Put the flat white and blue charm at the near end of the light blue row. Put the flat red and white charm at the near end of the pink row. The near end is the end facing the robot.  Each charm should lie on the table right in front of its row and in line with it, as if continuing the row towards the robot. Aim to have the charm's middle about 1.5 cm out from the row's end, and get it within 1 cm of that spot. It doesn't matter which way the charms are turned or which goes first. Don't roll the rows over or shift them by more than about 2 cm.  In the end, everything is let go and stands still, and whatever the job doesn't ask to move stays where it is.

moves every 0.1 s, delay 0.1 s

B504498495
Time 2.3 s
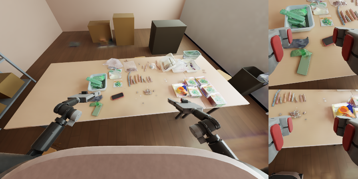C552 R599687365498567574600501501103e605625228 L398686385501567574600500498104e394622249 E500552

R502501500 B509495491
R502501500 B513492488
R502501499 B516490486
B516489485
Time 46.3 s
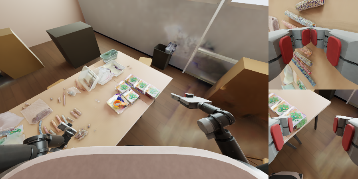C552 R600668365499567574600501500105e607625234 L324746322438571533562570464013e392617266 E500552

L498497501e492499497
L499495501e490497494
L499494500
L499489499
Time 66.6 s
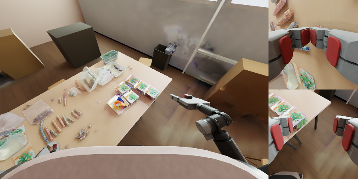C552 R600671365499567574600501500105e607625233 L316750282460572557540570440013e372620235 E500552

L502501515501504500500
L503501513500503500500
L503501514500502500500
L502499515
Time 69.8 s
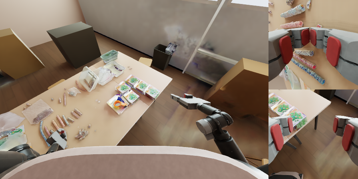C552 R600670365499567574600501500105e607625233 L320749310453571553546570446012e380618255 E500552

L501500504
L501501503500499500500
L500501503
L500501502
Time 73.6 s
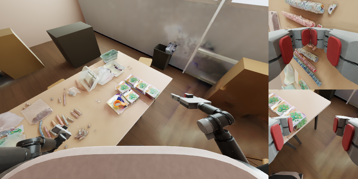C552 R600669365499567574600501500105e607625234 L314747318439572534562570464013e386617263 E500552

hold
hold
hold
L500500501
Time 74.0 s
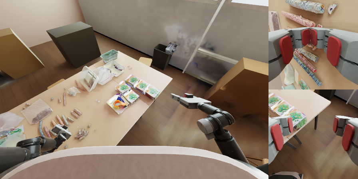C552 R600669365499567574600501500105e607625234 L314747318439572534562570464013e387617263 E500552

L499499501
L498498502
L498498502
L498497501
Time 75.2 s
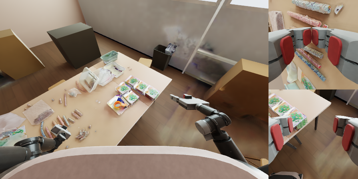C552 R599673366498567574600501501105e607624232 L314747317439572534562570464013e386616263 E500552

R500504499 L501484496
R500503499 L501485496
R500504499 L501485497
R500505500 L501485497
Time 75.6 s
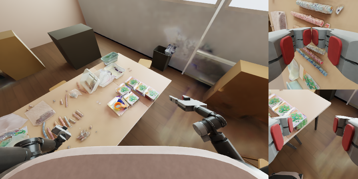C552 R599679366498567574600501501105e607625230 L315748316439572534562569464013e386618263 E500552

R500506499 L500489498
R500506499 L501490496500499500540
R500506500 L502488494500499500540
R500506500e496479495 L508489491499499499540e493486484
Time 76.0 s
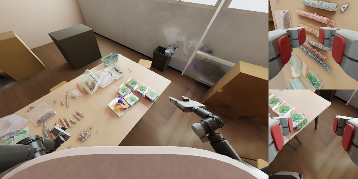C552 R599682366498567574600501501105e606623229 L314745314439571534562570465053e387615263 E500552

R500504500e495473495 L507488493500500500540e483488467
Re496471496 L490477497503497502539e488488470
Re496475497 L494483491501498501520
R500504499 L503487492499501500506
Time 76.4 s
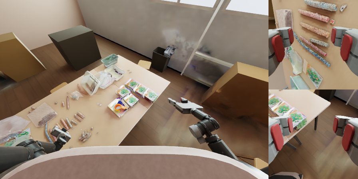C552 R600690366499567574600501501105e605625228 L316749311438571533562570465106e385618259 E500552

R499507499 L504490496
R499508499 L503490495
R499508499 L505490494
R500506499 L507488493
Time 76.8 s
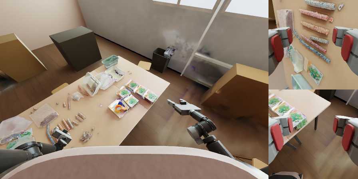C552 R600696365499567574600501501105e604625228 L317750309439572533562570464106e386619258 E500552

R499506499 L508488493
R499505499 L507488493
R499506500 L506491492e475507446
R500505500 L510497494e472512436
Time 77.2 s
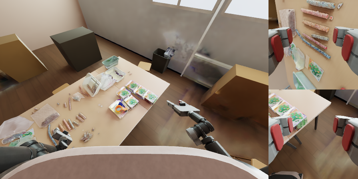C552 R599699365499567574600501501105e603625228 L318748307438571534561571463106e387619256 E500552

R500504500 L509499497e475517432
R500502500 L494492498502498501500e477516442
L501497494e475507466
L519509492498501497500e480501485
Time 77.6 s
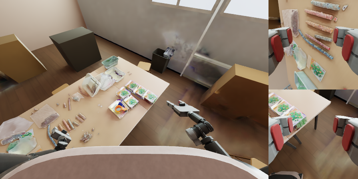C552 R599700365499567574600501501105e603625228 L315745309436569535561573468106e384621246 E500552

L519512489497502497500e491500495
L507504496
hold
hold
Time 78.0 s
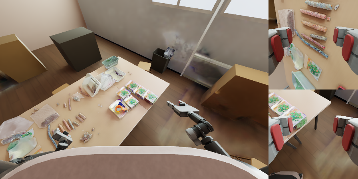C552 R599700365499567574600501501105e603625228 L321748306439572534563569465106e381621243 E500552

hold
hold
hold
hold
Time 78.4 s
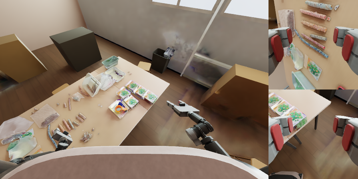C552 R599700365499567574600501501105e603625228 L321748306439572534563569465106e381621243 E500552

hold
hold
hold
hold
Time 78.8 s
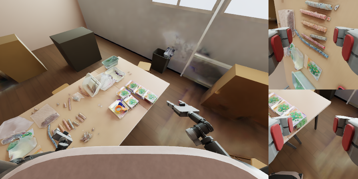C552 R599700365499567574600501501105e603625228 L321748306439572534563570465106e381621243 E500552

hold
hold
hold
hold
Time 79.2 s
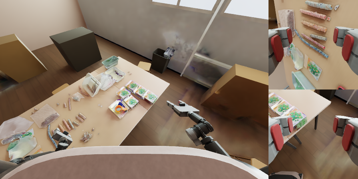C552 R599700365499567574600501501105e603625228 L321748306439572534563570465106e381621243 E500552

done
